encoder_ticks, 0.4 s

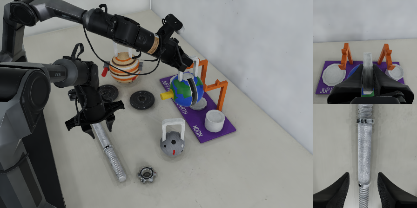R joints 55 102 -60 -1 50 -36, 189 -41 70, 4 1 -100, 100 2 4, 46. L joints -46 122 -106 48 43 -66, 489 -23 213, 79 -7 -60, -8 -100 2, 14. Camera 126 -558 669, 31 64 -71, 89 -45 -1
2672,3203,1364,2038,2621,1641,46,1529,3441,843,2592,2539,1293,14

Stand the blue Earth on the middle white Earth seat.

2672,3203,1364,2038,2621,1641,46,1568,3536,701,2541,2543,1375,0
